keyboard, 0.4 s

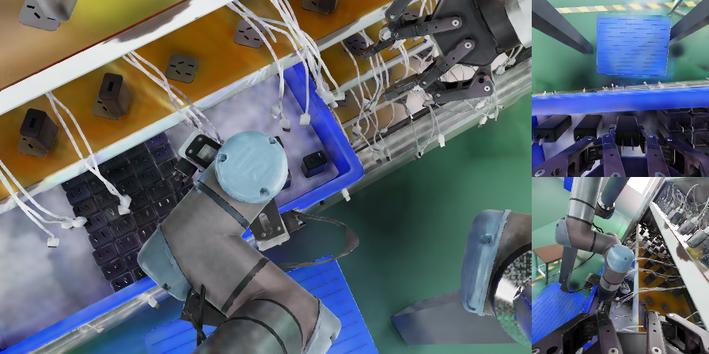R 122 589 279, -77 61 -20, -54 -45 71, 44. L -36 916 227, -7 99 15, -91 0 -41, 36. Camera 753, 0 96 27, 100 0 0

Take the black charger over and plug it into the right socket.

R> a6 f5 s2 L> d1 r84 s5 i14 e1 l12 x21
